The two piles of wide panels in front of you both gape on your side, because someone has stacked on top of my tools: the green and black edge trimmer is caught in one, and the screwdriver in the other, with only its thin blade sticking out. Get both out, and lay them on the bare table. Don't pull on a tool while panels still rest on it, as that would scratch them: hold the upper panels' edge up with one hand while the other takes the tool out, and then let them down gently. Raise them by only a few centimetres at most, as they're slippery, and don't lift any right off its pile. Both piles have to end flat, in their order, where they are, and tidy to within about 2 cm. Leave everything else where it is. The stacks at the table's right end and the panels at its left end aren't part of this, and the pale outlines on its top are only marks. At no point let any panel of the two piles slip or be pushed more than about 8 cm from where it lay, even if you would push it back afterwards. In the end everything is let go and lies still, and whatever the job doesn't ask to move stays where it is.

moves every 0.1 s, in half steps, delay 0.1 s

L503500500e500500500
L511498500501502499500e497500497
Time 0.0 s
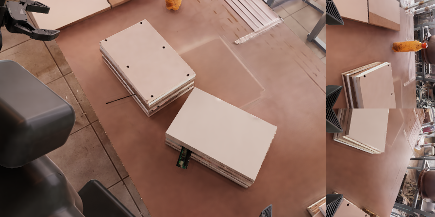C564 R578700275531559575593498463103e484674191 L416700427573558535542502409104e374695327

L523498499506506497500e493498496
L535498497507508495500e488498492
L544498494508510494500e487498491
L556494489510512493500e483496489
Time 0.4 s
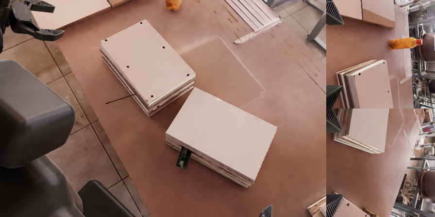C564 R578700275531559575593498463103e484674191 L422699427577554534538504408104e373694326

L563492485509512490500e480496487
L571490479508514486500e477494487
L577486473508512483500e474494484
L579484467506510479500e474492481
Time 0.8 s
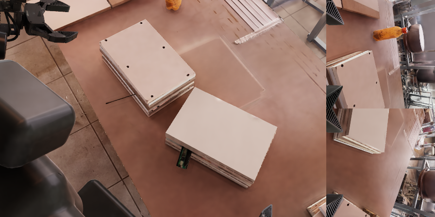C564 R578700275531559575593498463103e484674191 L437695423585542531531507405104e369693323

L582480458502510474500e472492480
L577476454499508472500e469490480
L573474453493504469500e468488479
L566474452487500467500e468486479
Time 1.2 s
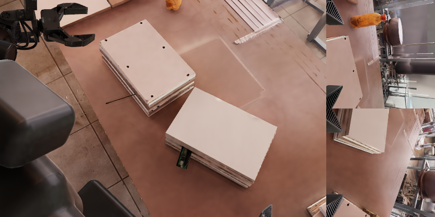C564 R578700275531559575593498463103e484674191 L454688416594522528528501404104e363691319

L556474454482496467500e469486477
L545480457476494467500e469484477
L535484462470490467500e468484479
L524496471463488472500e468482479
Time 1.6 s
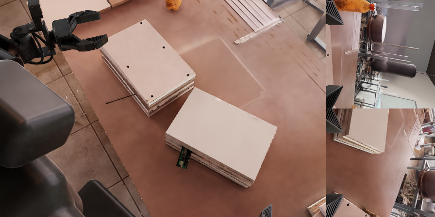C564 R578700275531559575593498463103e484674191 L463682409595503531531481407104e358689315

L513510477458486475500e469482480
L505518483454482476500e469480480
L498536485450482481500e471480479
L494550483448482485500e474480481
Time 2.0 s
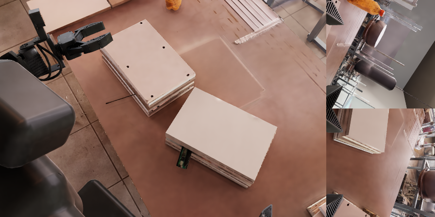C564 R578700275531559575593498463103e484674191 L465685406589497545535443426104e352685311

L489560485449482491500e475480483
L489570479449484494500e477482484
L486574476452486496500e478482485
L485578472453488498500e480484487
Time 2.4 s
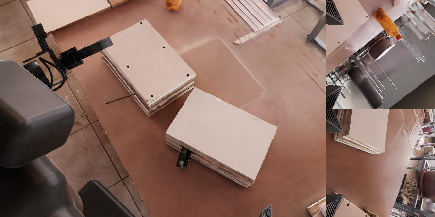C564 R578700275531559575593498463103e484674191 L462696404583508554539421452104e348682308

L485574472458488502500e483484489
L486568471462490503500e487486491
L490554472470494503500e488490492
L493538478479496502500e491492495
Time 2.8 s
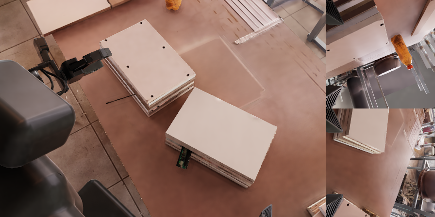C564 R578700275531559575593498463103e484674191 L459710399579525557542411481104e345680306

L495522485489498500500e494494497
L500508492e496496499
hold
hold
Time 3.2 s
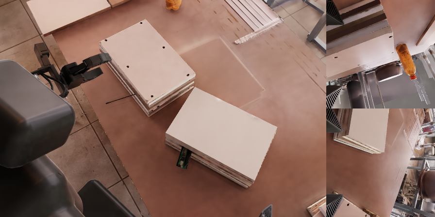C564 R578700275531559575593498463103e484675191 L458714397578529556542410488104e344679305

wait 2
R499500504e500500500
R498502514503500500500e500504503
R496504531507500501500e502506507
R492506547511502502500e502510513
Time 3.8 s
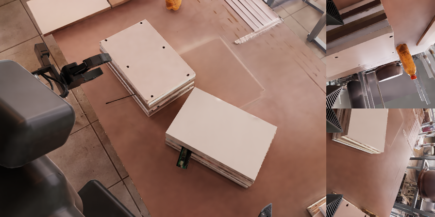C564 R578700278531557576593499462103e484675192 L458714397578529556542410488104e344679305

R488508560513502504500e502514515
R482508576514502505500e504518520
R478506589517502505500e505520524
R473506597520502508500e504522528
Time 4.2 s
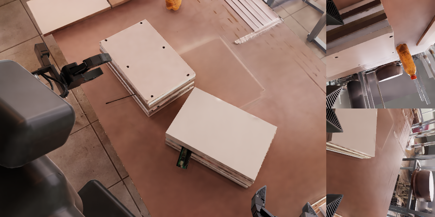C564 R576702292532550580591506460103e485678196 L458714397578529556542410488104e344679305

R466504605520504511500e504522531
R461502611522506512500e504524534
R451498615522506515500e504524537
R443500618519506518500e504524539
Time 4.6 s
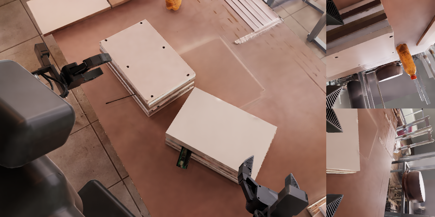C564 R569702313533540585588520457103e486682202 L458714397578529556542410488104e344679305

R435498617518504519500e507524542
R424496618518504522500e506522544
R417498614514506526500e506522544
R405500609510504528500e506520546
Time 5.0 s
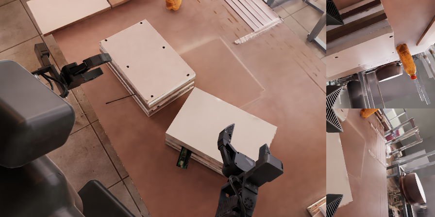C564 R557702332532536588582535455103e487686209 L458714397578529556542410488104e344679305

R398500602507500528500e506520546
R388502595504498528500e505518548
R382506587498498528500e505516548
R373508576494496530500e506514546
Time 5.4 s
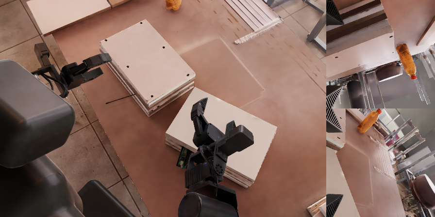C564 R537704351527540588572553455103e488690218 L458714397578529556542410488104e344679305

R368508563491494527500e506512546
R366510551488490525500e506510544
R363512540485488525500e505508542
R369512527482488522500e505508542
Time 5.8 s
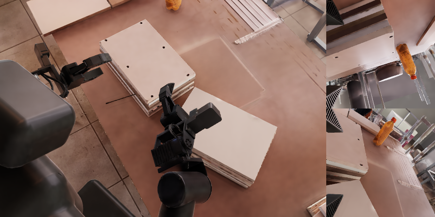C564 R508707363513553584561563452103e489692227 L458714397578529556542410488104e344679305

R372512515481486518500e504506539
R378510505481484512500e504504537
R388510497482484511500e503504532
R399510491483486509500e503502530
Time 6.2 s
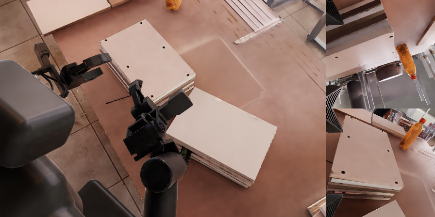C564 R484710364498565576559562448103e490693234 L458714397578529556542410488104e344679305

R415510486483486506500e504502525
R427508485485488505500e502502524
R444506487487490502500e502500518
R459504489490492502500e502500513
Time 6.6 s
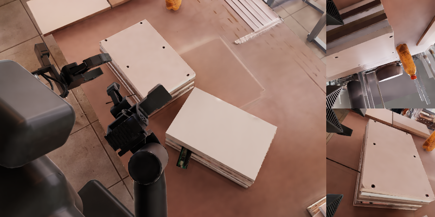C564 R470712360490573568561558446103e490694238 L458714397578529556542410488104e344679305

R479502494496496502500e502500507
R491500498e500500503
hold
hold
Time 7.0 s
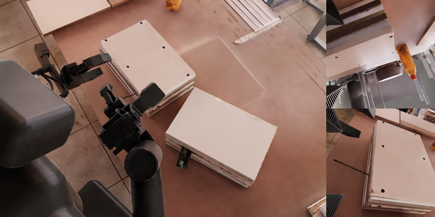C564 R467712360489574566562557446103e490694239 L458714397578529556542410488104e344679305

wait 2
R499506504497504503500 L502502504496498499500
R498512509494506503500 L503506508493496496500
R496520513492512506478 L506508514488496492500
R496524516490516507478e504500520 L508512518485494489500e505510521
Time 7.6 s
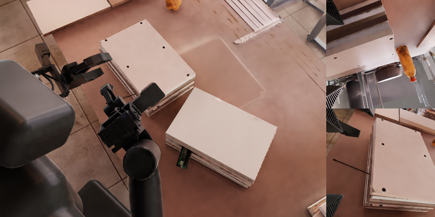C564 R467714361490576565559557443101e489694240 L459715397578530556540409492104e345679306

R495520512490512507482e516496518 L508508518490494491500e502506524
R496522510490510505477 L511510515487496491500
R499522516492514506484 L511512518484494488500
R495520514492514506488e502498521 L509510519487494491500
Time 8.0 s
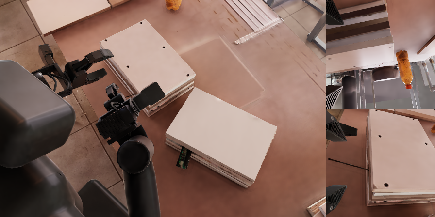C564 R467719364493579560548556433071e489694245 L460717401578530556532406505104e346681310

R493522513490514507480e511496524 L509508517488494492500
R498524514490514507483 L511508518488494489500e508508521
R496520513492512506487 L509506517490496491500e504506522
R495520514492512506482e505496527 L510506512493498496500
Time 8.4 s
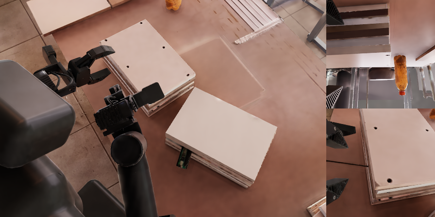C564 R467723366495583556538553425052e488694249 L462719404577529556526404514104e349683312

R495522514490512507485e514494529 L510502512
R499520513492510503489 L510500509497498497500
R499516513494508503490 L513500509
R495516512496506504493e518494519 L513502509e504504520
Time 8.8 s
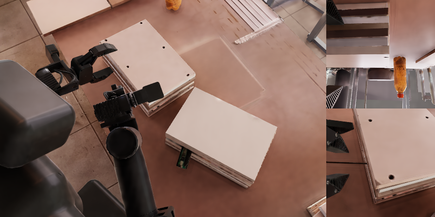C564 R466727369495585552530551419037e489693253 L464720406577530556525405517104e350685314

R499512507497504503495e532490516 L509500508e499502521
R503510508500500497494 L510498507
R500512508500500497495 L512498508
R499512507 L512498508
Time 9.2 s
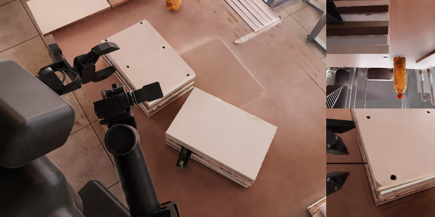C564 R466729370496586551528550418031e492692255 L466720408577530556524404517104e351685317

R498510509500500500488e527490514 L512500508
R500508508500500500488e535486516 L510500507
R505510507500498497491 L510498507
R500506506 L507498504
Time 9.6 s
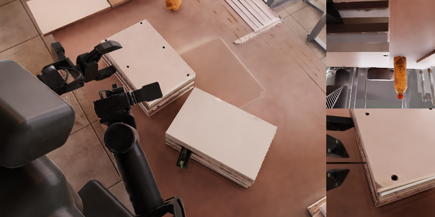C564 R465732372496586551528550418018e495691257 L468720409577530556524404517104e352686318

R500504500500500500481 L503498503
R500500500500500500481e523490508 L501498501
R500500500500500500488e529488510
L501496501e495496509
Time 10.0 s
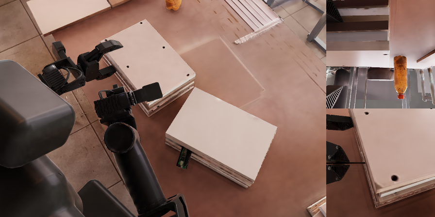C564 R465732372495586551528550418003e497690258 L468720409577530556524404517104e353687319

L500492500e493496507
L501488499
Re523488510 L501486499
Re527486512 L500486500
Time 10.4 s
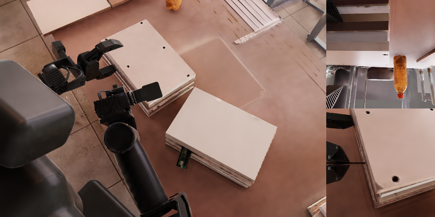C564 R465732372495586551527550418003e499689259 L468719409577530556525405517104e352686319

L501488501
L500484503
L500482503
L500478503
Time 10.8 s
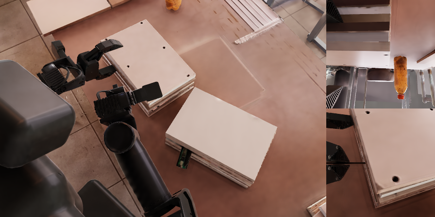C564 R465732372496586551528550418003e501688260 L468719409577531556525405518104e352686319

Re523486510 L502474504
Re525486512 L503474506
L503476508
L502478507
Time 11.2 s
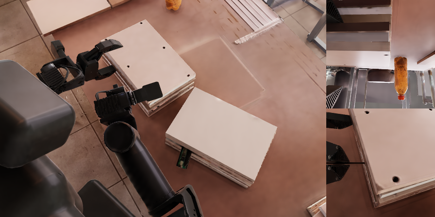C564 R466732372496586551528550418003e504687261 L468719408577532556526405519104e352686319

L502478507
L503478508
L503478508
L503482506
L502486504
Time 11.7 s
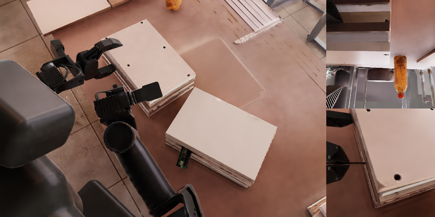C564 R465732372496586551528550418003e504686261 L468717409577531556525405518104e351686319

L501492501
L501496501
hold
hold
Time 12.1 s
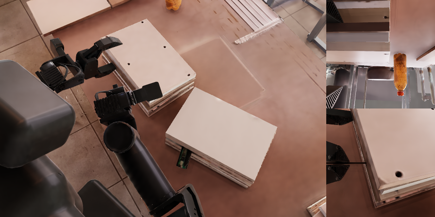C564 R465732372496586551528550418003e504686261 L468716409577530556525405517104e351686319

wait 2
R489498498
R479496494
R470498491
R467500489
R467500489e498498509
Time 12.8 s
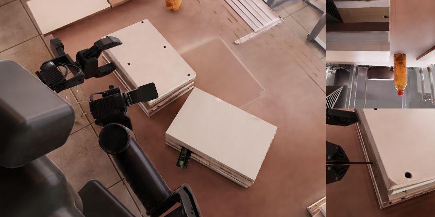C564 R462732370496586551528550418003e503687262 L468716409577530556525405517105e351686319

R471500490e502496510
R473498491
R473498491
R467500489
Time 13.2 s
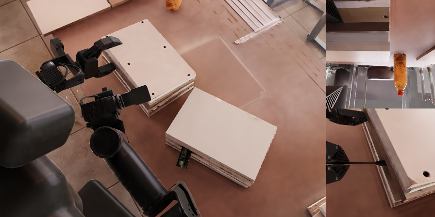C564 R457732369496586551528550418003e502687262 L468716409577530556525405517105e351686319

R467502489
R473502491e498498511
R477500487e505496510
R481498482499496499497
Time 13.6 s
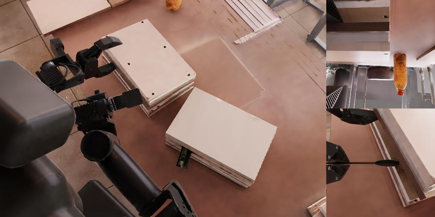C564 R451732366496586551528550418003e500688263 L468716409577530556525405517105e351686319

R478500477
R481500477499498499497
R487502482
R498502479496496499497 L500504500
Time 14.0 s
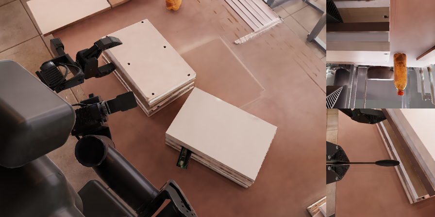C564 R448731363495586550530549418003e500688263 L468716409577530556525405517105e352686319

R509502476496496499497e524490495 L500506500499500501500
R512500473496494499497e531488493 L500510500
R513500474497494497497 L501512499497500503500
R513500474496494496497 L501514499
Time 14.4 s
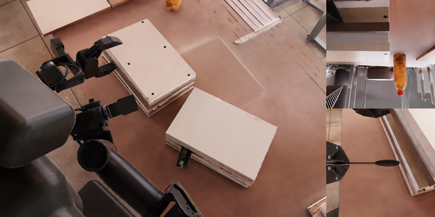C564 R449732358494588548532547418003e504686261 L468716410577530556525405517105e352686320

R506502481 L500510497
R508500483 L500510497496500502500
R510500477497496497497 L500512497496500504500
R513502471496494496497e529486492 L501514499
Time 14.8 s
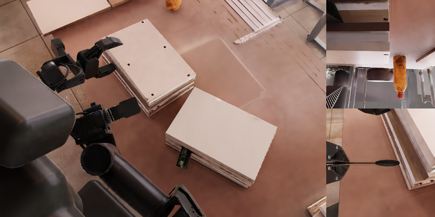C564 R451732353495589546535544418003e508685259 L468718410576533556527405519105e352686320

R513500471497494497497e531484493 L501512499
R516500474497494497497 L501514499497500503500
R511500485 L500510497
R511500485499496499497 L500510497497500503500
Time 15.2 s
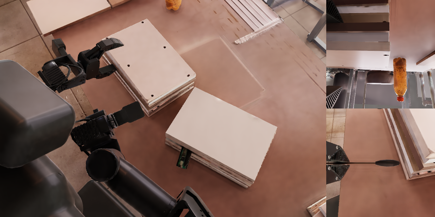C564 R454732348494590543539542418003e512683256 L468719410576534556528406520105e353686320

R512502478497496497497 L500510497496502504500
R517502475496496496497 L500512497495502506500
R516502474494494497497e530480495 L500510500496500504500
R517502475496494499497e535476494 L500510500496500504500
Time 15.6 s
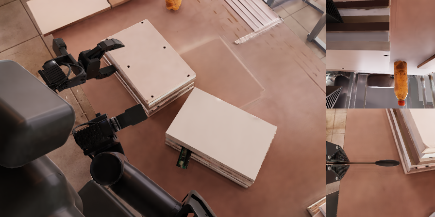C564 R456733344494591541541540418003e515682254 L468721409575537554530407521105e353686321

R516500488 L500508500
R515502489497496497497 L500508500495500506500
R519504485497494497497 L499510499491500510500
R526506483496494496497 L501506499491500513500
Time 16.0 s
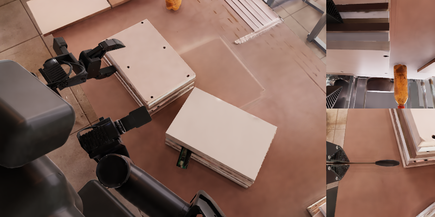C564 R459733341494592539544537419003e520678253 L468722410574542553534409524104e353687322

R526506483496494496497 L501504499491500513500
R519502491497494497497e526476502 L503502500495500509500
R522504496499496499497e527474503 L503504500492500509500
R528508499497494497497 L503508497489500515500
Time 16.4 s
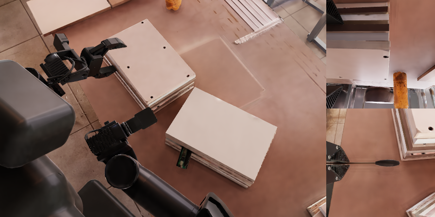C564 R463735338493593536548534419003e524675252 L468724410570551551541414530104e355688325

R532512497496494496497 L504506498489500515500
R533510500497494494497 L504504498489500515500
R521504503 L500512497491500510500
R521504506499498499497 L498516496491502510500
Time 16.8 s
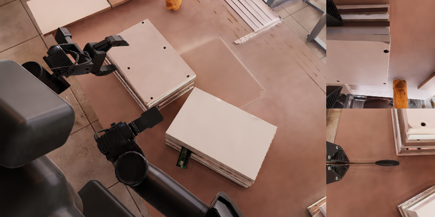C564 R468737337494594533553531421003e528670251 L469723410564560547549420535105e358689329

R526508507497496500497e517478508 L495522493489500515500
R534510510497496497497e520476511 L494524495487500518500
R534512510497496494497 L495526490485500516500
R520508505 L494520495491500510500
